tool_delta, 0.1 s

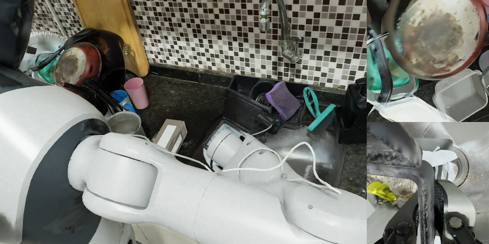R 71 702 551, 28 77 57, 69 24 -68, 8. L -610 390 908, 61 61 51, 62 4 -78, 121. Camera 731, -15 68 72, 98 21 0

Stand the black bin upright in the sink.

R505499502501488501492
